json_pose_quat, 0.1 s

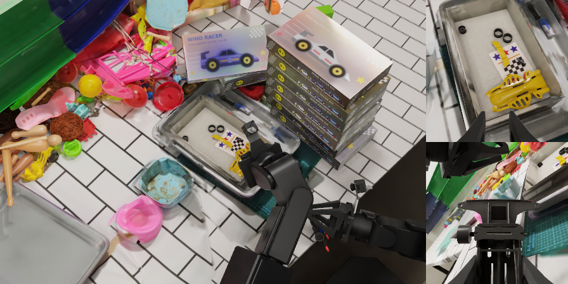R 298 -9 78, 87 50 -2, 33 -61 -72, 35. L 481 23 135, 69 -16 -71, -21 -98 2, 20. Camera 122 459 1151, 38 -34 -86, -67 -74 0
{"right": {"position": [0.298, -0.009, 0.078], "rotation": [0.432, -0.706, 0.102, -0.551], "gripper": 0.035}, "left": {"position": [0.481, 0.023, 0.135], "rotation": [0.048, 0.919, -0.095, 0.378], "gripper": 0.020}}

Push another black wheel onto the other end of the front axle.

{"right": {"position": [0.300, -0.008, 0.083], "rotation": [0.356, -0.709, 0.006, -0.609], "gripper": 0.000}, "left": {"position": [0.518, 0.028, 0.133], "rotation": [0.032, 0.923, -0.055, 0.380]}}
